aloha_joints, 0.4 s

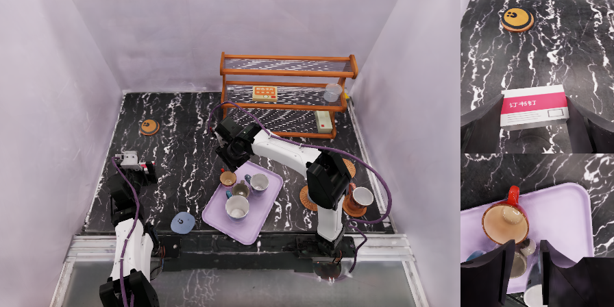R joints 50 109 90 -49 0 6, 272 13 105, 25 29 -92, 69 -73 -5, 25. L joints 19 33 8 11 18 4, 267 348 118, 97 2 -24, 2 -100 -1, 68. Camera -185 0 942, 52 3 -85, 0 -100 -3
[0.335, 0.580, 0.140, 0.195, 0.314, 0.074, 0.76, 0.865, 1.896, 1.575, -0.852, -0.006, 0.108, 0.28]

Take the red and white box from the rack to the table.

[0.798, 0.725, 0.175, 0.130, 0.878, 0.323, 0.31, 0.881, 1.893, 1.551, -0.823, -0.011, 0.106, 0.29]
